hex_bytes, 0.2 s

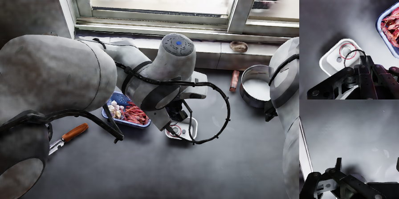R 352 766 356, -14 99 2, -98 -14 16, 88. L 56 872 431, -1 100 0, -62 0 79, 6. Camera 966, 0 87 49, 100 0 0

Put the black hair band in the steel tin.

8008008008008008000017A776F88D800800800FFF
